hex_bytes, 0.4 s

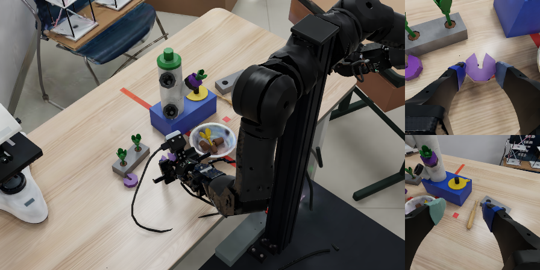R 189 916 1081, -89 30 34, 36 1 93, 49. L -89 1088 889, -46 51 73, 84 0 54, 37. Camera 1126, 0 74 67, 100 0 0

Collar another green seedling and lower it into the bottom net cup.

80080080080080080080F8AF5727E387F7F27D1FFF
